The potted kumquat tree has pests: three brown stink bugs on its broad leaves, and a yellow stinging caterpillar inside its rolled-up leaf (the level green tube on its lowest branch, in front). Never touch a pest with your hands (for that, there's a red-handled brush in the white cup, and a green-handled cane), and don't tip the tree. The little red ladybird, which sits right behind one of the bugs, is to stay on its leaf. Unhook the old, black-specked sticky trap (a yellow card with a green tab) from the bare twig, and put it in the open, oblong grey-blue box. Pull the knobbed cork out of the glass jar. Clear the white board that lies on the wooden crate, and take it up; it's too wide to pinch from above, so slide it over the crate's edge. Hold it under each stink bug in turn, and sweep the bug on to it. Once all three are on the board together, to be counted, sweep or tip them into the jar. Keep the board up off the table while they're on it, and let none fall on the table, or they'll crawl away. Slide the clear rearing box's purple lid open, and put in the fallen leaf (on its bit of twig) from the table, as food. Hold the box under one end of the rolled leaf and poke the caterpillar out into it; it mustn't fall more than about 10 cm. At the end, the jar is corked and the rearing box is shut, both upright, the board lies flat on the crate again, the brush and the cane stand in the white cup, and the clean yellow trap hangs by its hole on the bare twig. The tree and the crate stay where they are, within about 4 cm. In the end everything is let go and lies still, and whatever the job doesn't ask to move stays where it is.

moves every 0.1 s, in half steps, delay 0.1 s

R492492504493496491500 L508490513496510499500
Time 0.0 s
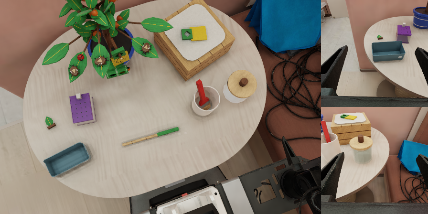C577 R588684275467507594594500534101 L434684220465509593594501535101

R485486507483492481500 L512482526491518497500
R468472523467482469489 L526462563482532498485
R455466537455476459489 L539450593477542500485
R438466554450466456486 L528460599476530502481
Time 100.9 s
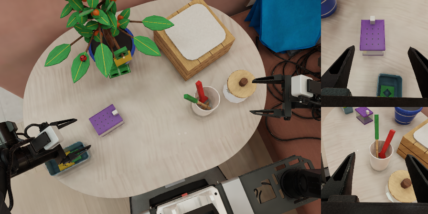C577 R555675297406534510510498599069 L444697276571555545553500415080

hold
hold
hold
hold
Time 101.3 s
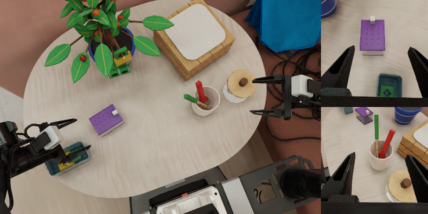C577 R555675297406534510510498599069 L444697276571555545553500415080

hold
hold
hold
hold
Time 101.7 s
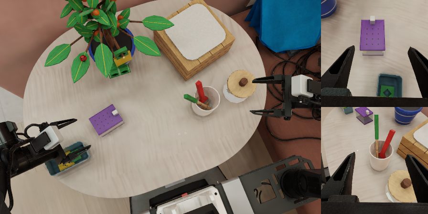C577 R555675297406534510510498599069 L444697276571555545553500415080

done
